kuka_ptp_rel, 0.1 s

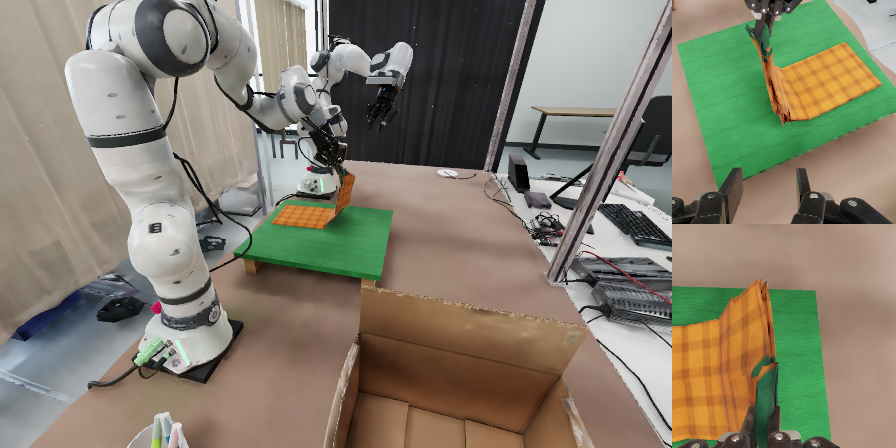R joints 41 -2 34 -124 -27 136 3, 219 35 317, 40 19 -90, 92 -7 40, 12. L joints -71 -46 41 -140 -5 110 78, 301 288 420, -23 -52 -82, -91 40 0, 42. Camera 456 -922 649, -22 84 -49, 97 25 0

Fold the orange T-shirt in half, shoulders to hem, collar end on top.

R: PTP_REL {A1 0.00, A2 0.09, A3 0.01, A4 0.09, A5 -0.02, A6 -0.06, A7 0.13}
R: GRIP(0.0)
L: GRIP(41.4)
